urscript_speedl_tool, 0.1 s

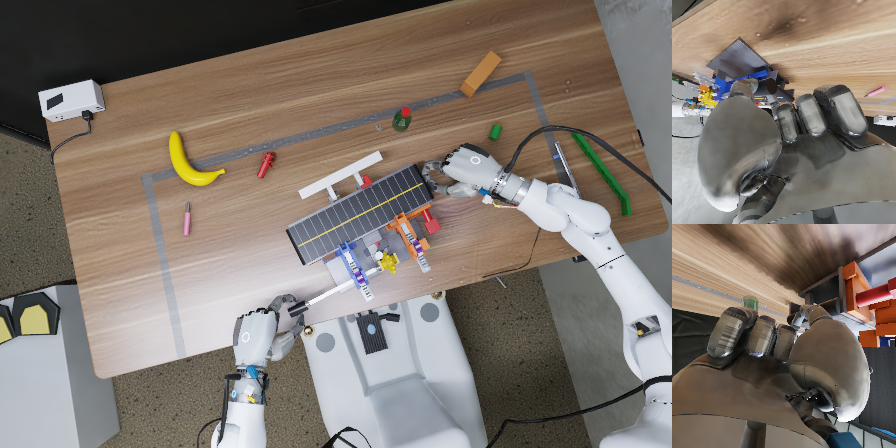R 217 1053 217, -49 87 0, 45 25 -86, 0, tips -53 -160 223, -53 -164 222, -28 -145 132, -7 -147 129, 13 -153 122. L -80 1008 -80, 47 84 27, -49 -1 87, 19, tips -65 153 216, -66 183 218, -33 152 123, -12 154 120, 8 159 113. Camera 1133, 0 99 11, 100 0 0

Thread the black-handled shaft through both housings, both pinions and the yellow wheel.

speedl(in_tool([0.000, 0.000, 0.000, 0.00, 0.00, 0.00]), a=5) # right
rq_move(255) # right
set_thumb([0.000, 0.000, 0.000]) # right
set_index([0.000, 0.000, 0.000]) # right
set_middle([0.000, 0.000, 0.000]) # right
set_ring([0.000, 0.000, 0.000]) # right
set_little([0.000, 0.000, 0.000]) # right
speedl(in_tool([-0.015, 0.004, -0.019, 0.04, 0.17, 0.03]), a=5) # left
rq_move(255) # left
set_thumb([0.000, 0.000, 0.000]) # left
set_index([0.000, 0.000, 0.000]) # left
set_middle([0.000, 0.000, 0.000]) # left
set_ring([0.000, 0.000, 0.000]) # left
set_little([0.000, 0.000, 0.000]) # left
